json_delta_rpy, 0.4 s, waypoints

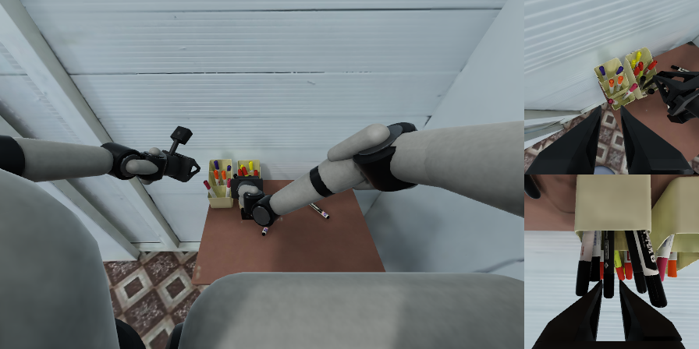R 546 107 141, 88 -1 -48, 1 100 -2, 26. L 519 278 227, 64 -31 -71, -43 -90 0, 29. Base. Camera 63 58 665, 70 0 -72, 0 -100 0

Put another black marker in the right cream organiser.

{"right": {"position": {"x": -0.5, "y": 2.5, "z": 5.2}, "rotation": {"roll": 0.0, "pitch": -0.1, "yaw": 0.5}}, "left": {"position": {"x": 0.1, "y": 0.0, "z": 0.0}, "grip": 0.33}}
